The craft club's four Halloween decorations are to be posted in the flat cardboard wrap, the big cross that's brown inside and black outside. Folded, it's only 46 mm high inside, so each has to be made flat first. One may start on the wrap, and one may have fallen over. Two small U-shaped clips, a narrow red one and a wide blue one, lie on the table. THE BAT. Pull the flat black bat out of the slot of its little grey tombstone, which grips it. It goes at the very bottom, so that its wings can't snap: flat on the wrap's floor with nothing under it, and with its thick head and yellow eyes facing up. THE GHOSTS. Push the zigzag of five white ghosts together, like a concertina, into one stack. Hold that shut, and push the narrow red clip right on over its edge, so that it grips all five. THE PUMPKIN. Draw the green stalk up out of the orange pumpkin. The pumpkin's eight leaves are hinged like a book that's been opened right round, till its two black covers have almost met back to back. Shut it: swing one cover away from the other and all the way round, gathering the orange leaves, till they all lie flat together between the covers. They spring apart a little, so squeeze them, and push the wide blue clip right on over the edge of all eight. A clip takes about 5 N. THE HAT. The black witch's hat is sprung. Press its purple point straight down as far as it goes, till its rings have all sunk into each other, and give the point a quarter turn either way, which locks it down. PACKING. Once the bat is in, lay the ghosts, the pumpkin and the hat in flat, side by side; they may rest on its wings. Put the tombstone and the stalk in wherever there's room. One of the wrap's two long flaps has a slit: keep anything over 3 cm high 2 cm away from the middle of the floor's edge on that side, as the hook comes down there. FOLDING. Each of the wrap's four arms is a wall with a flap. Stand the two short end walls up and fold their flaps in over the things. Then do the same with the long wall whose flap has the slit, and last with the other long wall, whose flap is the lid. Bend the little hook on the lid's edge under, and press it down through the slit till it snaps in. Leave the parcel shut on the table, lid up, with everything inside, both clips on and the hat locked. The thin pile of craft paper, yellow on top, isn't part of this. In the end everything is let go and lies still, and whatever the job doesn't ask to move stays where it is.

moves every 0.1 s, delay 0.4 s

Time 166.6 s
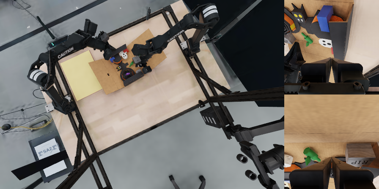C585 R489712319451583474549501413000 L454698343569572510458529586000

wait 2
L500499498
L500496490500500501500
L498492480500500503500
L496487470501499504500
L493486462502499505500
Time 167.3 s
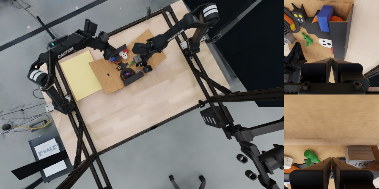C585 R489712319451583474549501413000 L454698343569572510458529586000

L490486454503499506500
L486488449503499506500
L480492446503498507500
L476497445504498506500
L473501447505498506500
